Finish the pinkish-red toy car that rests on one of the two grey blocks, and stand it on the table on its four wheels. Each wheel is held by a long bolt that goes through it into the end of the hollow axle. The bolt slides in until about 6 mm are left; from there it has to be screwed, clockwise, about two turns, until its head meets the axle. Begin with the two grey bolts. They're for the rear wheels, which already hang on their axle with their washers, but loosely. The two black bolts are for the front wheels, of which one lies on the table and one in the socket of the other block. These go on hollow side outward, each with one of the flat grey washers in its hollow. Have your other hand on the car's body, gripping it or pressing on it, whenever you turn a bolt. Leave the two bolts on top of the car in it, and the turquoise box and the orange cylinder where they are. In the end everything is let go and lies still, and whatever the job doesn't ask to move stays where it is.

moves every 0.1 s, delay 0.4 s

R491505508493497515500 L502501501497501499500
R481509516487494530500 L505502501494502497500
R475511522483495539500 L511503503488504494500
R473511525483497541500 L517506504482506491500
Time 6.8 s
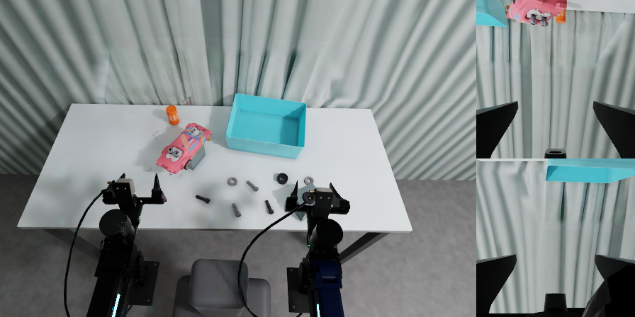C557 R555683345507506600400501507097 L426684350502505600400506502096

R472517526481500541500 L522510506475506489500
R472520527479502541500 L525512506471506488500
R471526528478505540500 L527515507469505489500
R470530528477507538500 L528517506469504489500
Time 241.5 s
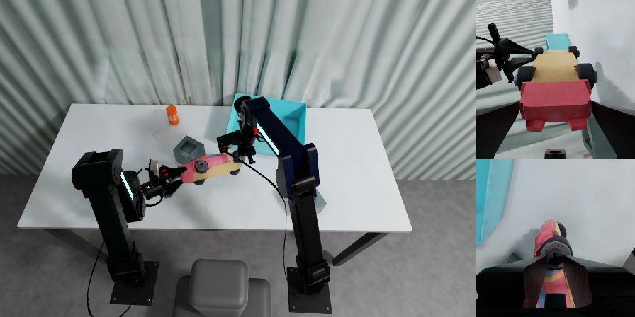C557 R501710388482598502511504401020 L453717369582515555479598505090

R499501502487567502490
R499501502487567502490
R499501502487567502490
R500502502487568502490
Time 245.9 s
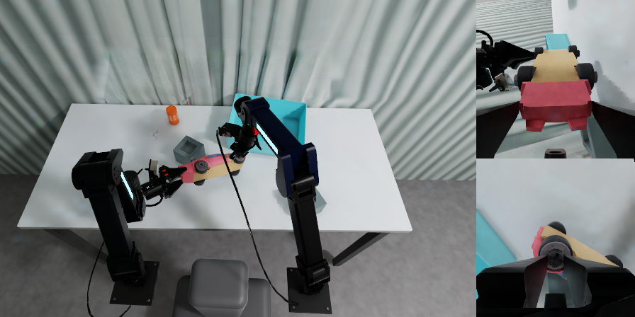C557 R501711388481598500438489422019 L453717369582515555479598504090

R500500500494531500490
R501500501498515500490
R501499501500504500490
R500499501
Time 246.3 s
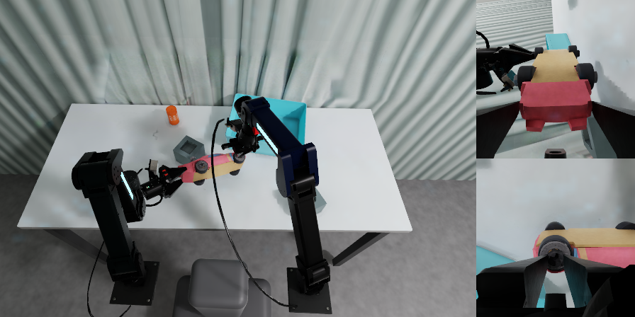C557 R501711387481598500407482467020 L453717369582515555479598505090

hold
R500499500497517499506
R501499501494533500500
R500500500492543500500
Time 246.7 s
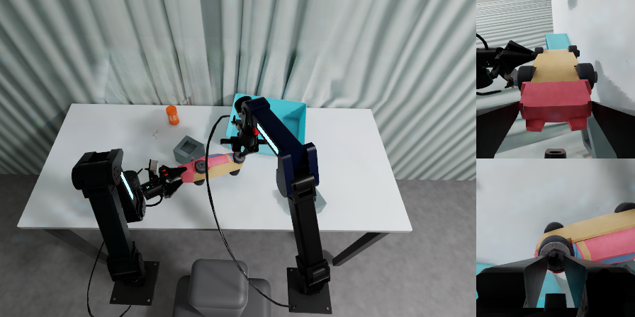C557 R501711387481598500403481487020 L453717369582515555479598504090

R500500500491545501500
R501500500491546501500
R501499500491546501500
R501499500491547501500
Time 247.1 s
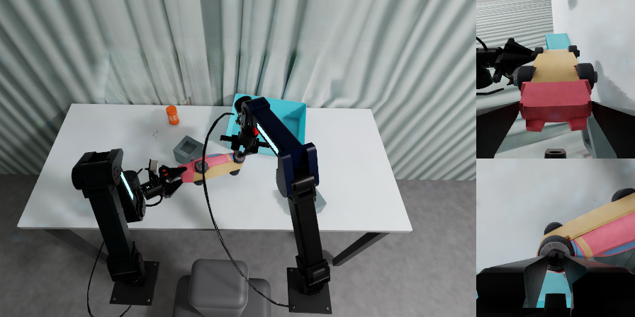C557 R501711387481598500402481511020 L453717369582515555479598505090

R500499500491547501500
R500499501494530500500
R500499501497515500500
R500499501500506500506
